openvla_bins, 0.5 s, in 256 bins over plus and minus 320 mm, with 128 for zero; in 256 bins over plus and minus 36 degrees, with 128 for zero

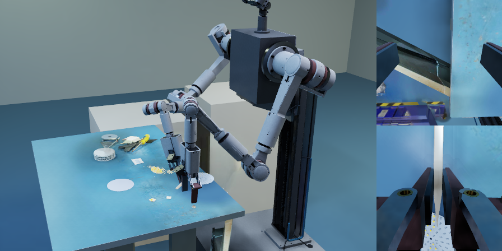R -24 225 1823, 25 95 16, -85 14 50, 8. L 4 247 1529, -2 94 34, -37 -32 87, 78. Camera 883, 0 -94 -34

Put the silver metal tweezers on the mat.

131 132 118 135 142 128 12 128 128 128 128 128 128 255
